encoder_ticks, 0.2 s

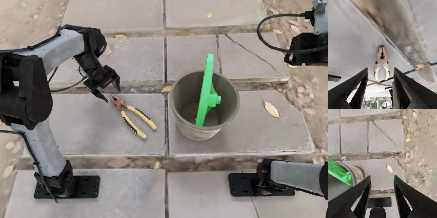R joints -9 74 93 -81 -2 -7, 271 -346 302, 47 -3 -88, -4 -100 2, 50. L joints -12 112 85 -72 19 -55, 312 190 59, -20 -29 -94, 71 -70 6, 57. Camera -91 8 712, 46 -1 -89, -1 -100 1
1942,2894,3111,1124,2022,1972,50,1914,3320,3017,1231,2262,1424,57

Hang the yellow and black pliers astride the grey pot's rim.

1911,2913,3131,1106,1973,1922,51,1910,3325,3017,1215,2260,1420,58
